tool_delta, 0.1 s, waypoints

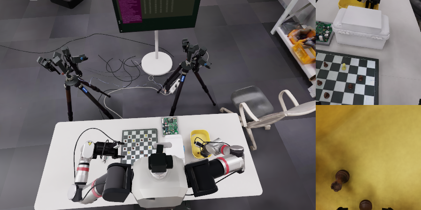R 392 1462 336, -7 100 4, 56 0 83, 30. L -259 1205 290, 85 53 6, 16 -15 -98, 86. Camera 1497, -1 88 48, 100 1 0

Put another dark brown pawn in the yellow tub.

R502500493499501499501
